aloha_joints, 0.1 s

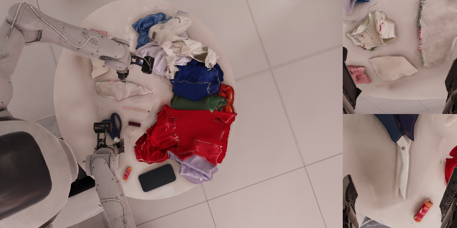R joints -38 -61 -10 -110 -48 20 61, 197 14 100, 9 28 -96, 95 -31 0, 99. L joints 41 -39 -23 -91 27 5 -71, 369 291 130, 0 0 -100, -52 -86 0, 100. Camera 440 -58 1575, 3 7 -100, 93 -36 0
[0.719, -0.677, -0.396, -1.584, 0.479, 0.089, -1.239, 0.83, -0.668, -1.061, -0.181, -1.922, -0.831, 0.351, 1.072, 0.82]

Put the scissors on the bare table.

done
